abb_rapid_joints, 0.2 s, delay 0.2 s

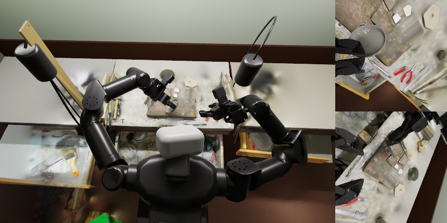R joints -55 -62 27 -126 -142 72 -61, 415 -156 240, 53 38 -76, 59 -81 1, 58. L joints 68 146 72 -86 129 59 5, 470 17 151, 5 -50 -86, -68 -65 34, 4. Camera -132 16 1151, 50 3 -87, 5 -100 -1
T_ROB_R: MoveAbsJ [-55.4,-61.9,26.7,-125.9,-141.6,72.4,-60.9], vmax, fine, tool0;
T_ROB_R: g_MoveTo 58.3;
T_ROB_L: MoveAbsJ [68.2,146.4,71.8,-86.3,129.3,59.0,4.7], vmax, fine, tool0;
T_ROB_L: g_MoveTo 4.1;

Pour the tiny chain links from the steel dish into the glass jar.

T_ROB_R: g_MoveTo 59.6;
T_ROB_L: MoveAbsJ [69.9,144.0,73.1,-87.0,130.2,55.9,2.8], vmax, fine, tool0;
T_ROB_L: g_MoveTo 0.0;
